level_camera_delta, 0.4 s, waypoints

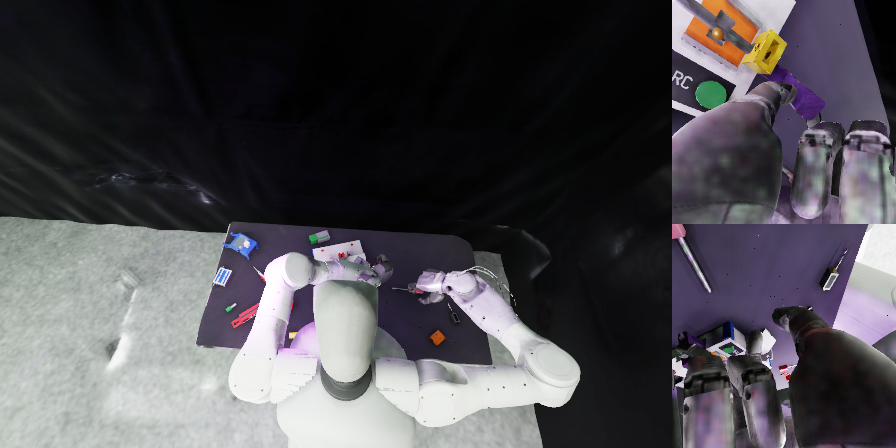R 341 1156 406, -15 98 -10, 58 0 -82, 21, tips -38 -80 198, -34 -106 195, -18 -75 99, 1 -78 91, 19 -87 80. L 218 1233 566, -2 67 75, 99 -11 12, 19, tips -41 82 195, -41 111 196, -17 75 101, 3 76 93, 21 82 84. Camera 1324, 2 85 53, 100 -2 0

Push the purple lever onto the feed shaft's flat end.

R500500500500500500502t500499500 L502503493513499503493i500501500
